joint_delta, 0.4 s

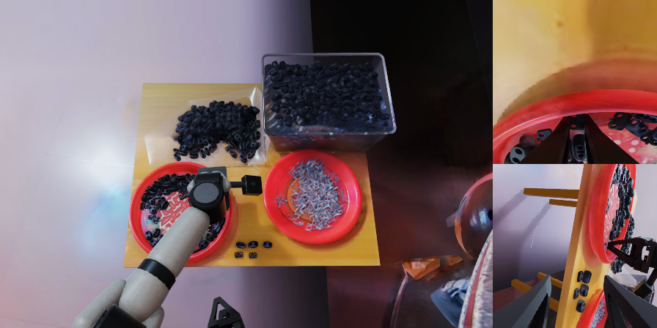R joints -17 49 -90 -124 -55 58 3, 305 -15 56, 78 33 -53, 49 20 85, 45. L joints -38 -16 -29 -37 -60 32 -71, 556 9 15, -1 -1 -100, -100 -9 1, 12. Camera 282 -76 980, 36 1 -93, 2 -100 -1

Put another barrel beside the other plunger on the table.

R500500500500500500500499 L460589325358670613468495
